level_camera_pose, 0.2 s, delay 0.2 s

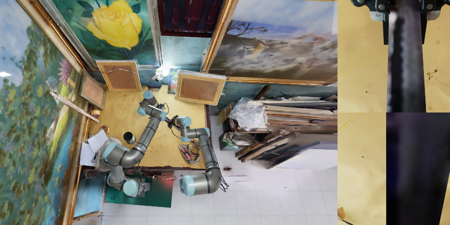R 10 1526 532, -41 87 28, -57 0 -82, 30. L -72 1519 592, 28 94 -19, -57 0 -82, 71. Camera 1759, 0 93 38, 100 0 0
R503882383459587528443500418030 L482880398528594481443500418071

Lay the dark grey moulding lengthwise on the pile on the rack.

R513878381471587541418500443000 L461860402515598486447496416071
